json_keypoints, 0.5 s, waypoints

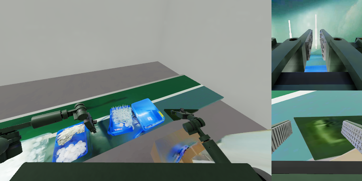R 675 -410 99, 76 1 -66, -2 -100 -4, 85. L 502 387 31, 0 0 -100, -90 -44 0, 14. Base. Camera 108 0 835, 78 0 -63, 0 -100 0
{"right": {"points": [584.1, -411.2, 177.9, 675.5, -357.2, 101.2, 673.9, -462.3, 97.4]}, "left": {"points": [501.9, 387.1, 151.0, 486.6, 379.6, 31.0, 517.2, 394.5, 31.0]}, "base": [0.0, 0.0, 0.000]}

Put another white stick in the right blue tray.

{"right": {"points": [584.1, -411.2, 178.0, 675.5, -357.2, 101.3, 673.9, -462.3, 97.5]}, "left": {"points": [502.3, 387.4, 135.7, 486.1, 379.3, 15.7, 518.8, 395.3, 15.7]}}
